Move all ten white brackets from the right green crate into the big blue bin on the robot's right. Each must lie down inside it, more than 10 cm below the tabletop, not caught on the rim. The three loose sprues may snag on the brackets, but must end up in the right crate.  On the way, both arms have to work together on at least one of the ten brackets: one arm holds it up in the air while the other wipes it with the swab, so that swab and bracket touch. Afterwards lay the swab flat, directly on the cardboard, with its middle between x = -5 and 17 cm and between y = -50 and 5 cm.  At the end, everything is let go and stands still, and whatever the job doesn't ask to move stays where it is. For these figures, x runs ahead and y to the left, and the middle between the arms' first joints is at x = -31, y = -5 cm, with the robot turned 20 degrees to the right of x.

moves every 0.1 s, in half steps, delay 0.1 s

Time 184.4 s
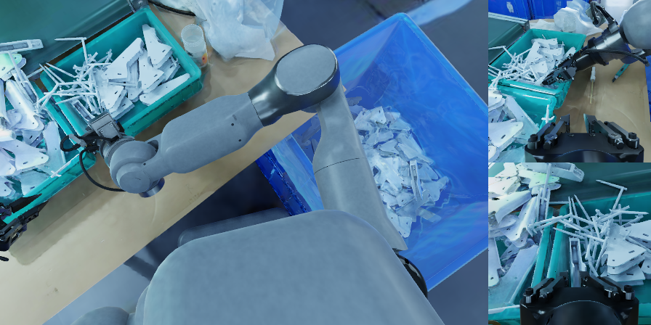C577 R407694318439561550573519566010e534631316 L401669271542564564583501444021e410572157

R501498503500500500494
R501498503
R501492503495502502500
R502486505488504504500
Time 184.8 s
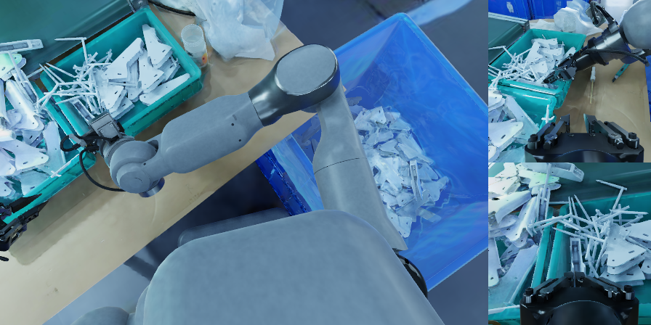C577 R407694318439561550573520566002e535631316 L401669271542564564583501444021e410572157

R502480507483504505499
R502478507479506505499
R506470513484496503499
R513462517489484500499
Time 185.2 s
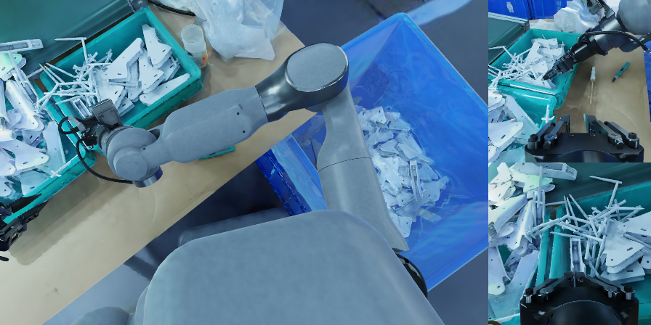C577 R407691318438565543573529561002e539631317 L401669271542564564583501444021e410572157

R520458522497476497499
R518452521506470496499
R526442509513472500499
R536434500515476505499
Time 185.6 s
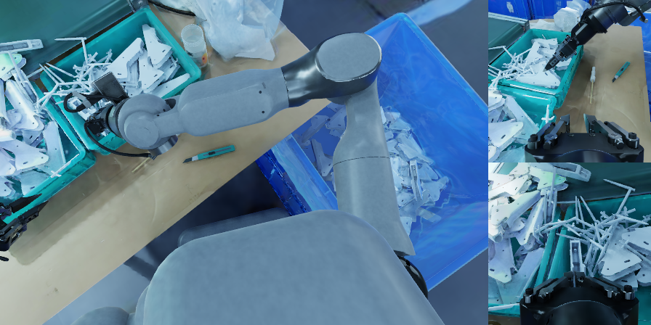C577 R412684320433568529561528574002e550626318 L401669271542564564583501444021e410572157

R534442487514482509499
R529454478512488508499
R521470477509490505499
R513476486507492505499
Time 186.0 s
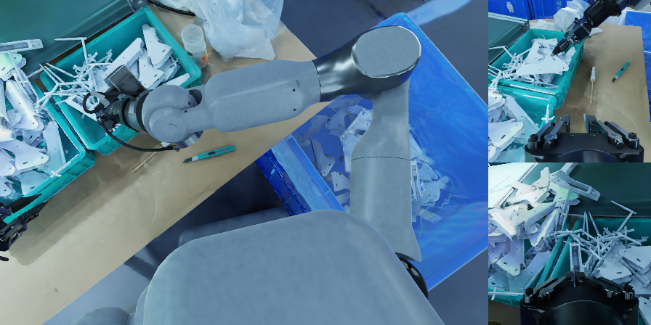C577 R418674319426562527550523583002e561621318 L401669271542564564583501444021e410572157

R506488494
R503494497
R501496498
R501496498
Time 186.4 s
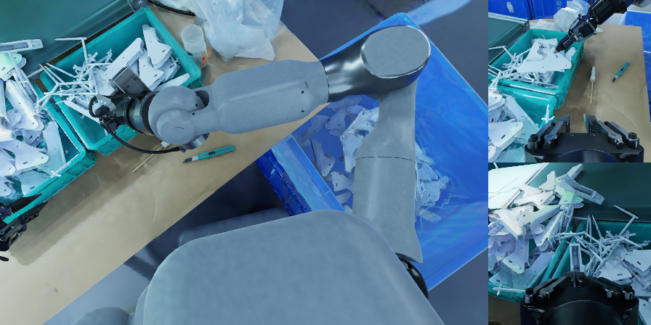C577 R420673318425560527548522585002e564621318 L401669271542564564583501444021e410572157

R500496500
R500496500
R500496500
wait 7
R511496506504498495499
R521492514510494491499
R541480529521488482499
R561476538528484474499
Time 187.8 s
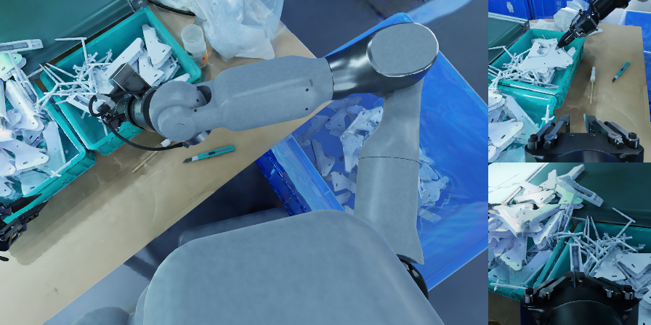C577 R423671319427563527545514588002e566616317 L401669271542564564583501444021e410572157

R583462554539478467499e545388467
R601460563546472459499e550372454
R618454569549472456499
R625460560547472455499
